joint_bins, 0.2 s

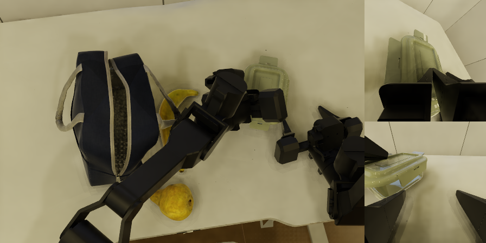R joints -9 125 29 80 -17 -4, 432 -322 21, 95 16 -26, 16 -99 -1, 86. L joints -47 154 128 -2 7 -41, 469 -228 75, 50 -72 -48, -39 -68 62, 0. Camera 50 1 923, 41 -6 -91, -14 -99 0

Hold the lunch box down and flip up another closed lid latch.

130 129 132 125 130 128 254 128 128 128 128 128 128 0
